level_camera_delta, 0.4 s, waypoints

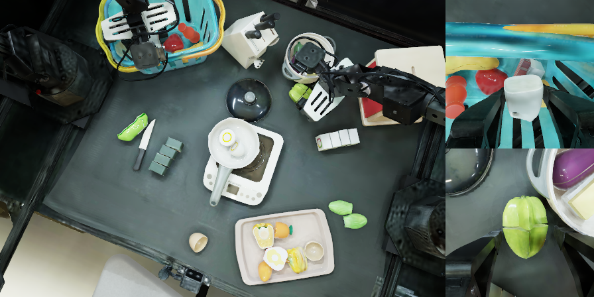R 213 675 230, -24 95 21, 66 0 75, 60. L -167 638 348, 2 100 0, -96 2 -29, 39. Camera 706, 1 99 15, 100 -1 0

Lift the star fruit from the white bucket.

R502508495499499499501 L495505497500500502515
